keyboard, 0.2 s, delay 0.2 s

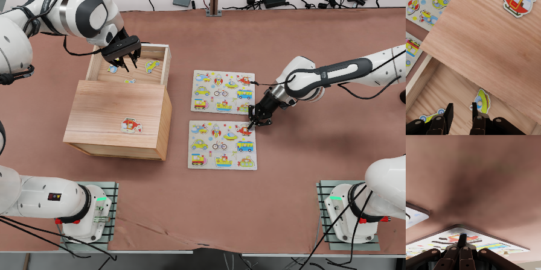R 190 1024 376, -54 64 -54, 71 -1 -71, 0. L -287 781 533, 7 99 -15, -88 -1 -48, 30. Camera 1041, -2 95 31, 100 2 0

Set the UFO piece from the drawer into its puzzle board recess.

L> a13 f9 w10 x1
